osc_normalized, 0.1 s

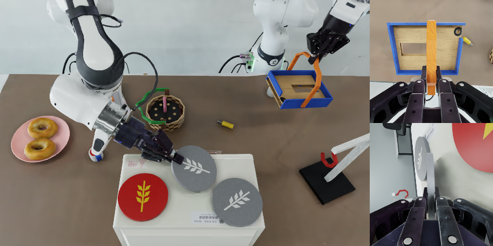R 699 -33 242, 36 85 -37, -11 -36 -93, 11. L 394 384 314, 2 -13 -99, 17 -98 13, 15. Camera 1059 -40 887, -59 4 -80, 2 100 3

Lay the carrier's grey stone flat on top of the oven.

[-0.001, 0.005, -0.011, -0.036, 0.011, 0.004, 0.18, 0.000, 0.000, 0.000, 0.000, 0.000, 0.000, 0.99]
